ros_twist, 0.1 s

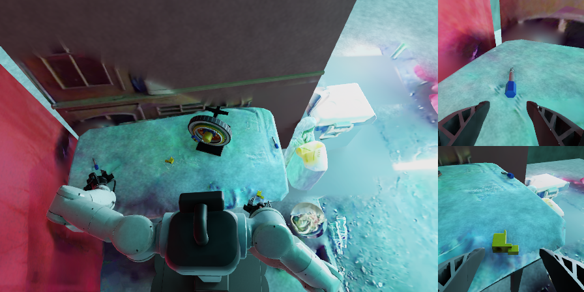R 239 -270 44, 79 -33 -51, -39 -92 -1, 67. L 432 574 43, 78 41 -48, 46 -89 0, 45. Camera -169 -33 1320, 50 -3 -86, -5 -100 0

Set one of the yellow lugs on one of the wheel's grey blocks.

right_twist: {linear: {x: -0.007, y: 0.023, z: -0.014}, angular: {x: 0.00, y: 0.00, z: 0.00}}
right_gripper: {position: 0.067}
left_twist: {linear: {x: 0.000, y: 0.000, z: 0.000}, angular: {x: 0.00, y: 0.00, z: 0.00}}
left_gripper: {position: 0.045}
